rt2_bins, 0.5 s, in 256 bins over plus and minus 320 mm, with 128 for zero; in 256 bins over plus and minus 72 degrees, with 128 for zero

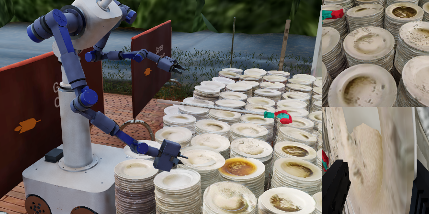R 576 -157 541, 70 58 -42, -33 -27 -91, 27. L 383 433 858, 93 0 -36, 0 -100 -2, 82. Camera 995 -1688 1411, -32 88 -34, 94 34 0

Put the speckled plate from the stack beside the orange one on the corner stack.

0 127 127 126 128 128 128 255 128 128 128 128 128 128 1
